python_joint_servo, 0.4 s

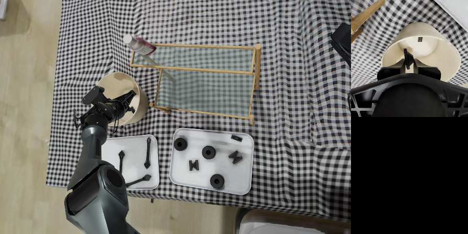R joints 33 125 -77 -20 -42 87, 486 88 509, 69 72 -2, -22 24 94, 51. L joints 41 152 -102 -1 25 -1, 413 647 187, 29 22 -93, -68 73 -4, 15. Camera 296 211 931, 11 31 -95, 8 -95 -30
right.servo_j([0.575, 2.180, -1.345, -0.347, -0.739, 1.518])
right.gripper.move(0.051)
left.servo_j([0.723, 2.645, -1.786, -0.010, 0.442, -0.021])
left.gripper.move(0.015)

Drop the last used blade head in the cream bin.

right.servo_j([0.577, 2.171, -1.347, -0.338, -0.743, 1.514])
right.gripper.move(0.050)
left.servo_j([0.749, 2.742, -2.057, 0.010, 0.584, 0.009])
left.gripper.move(0.040)
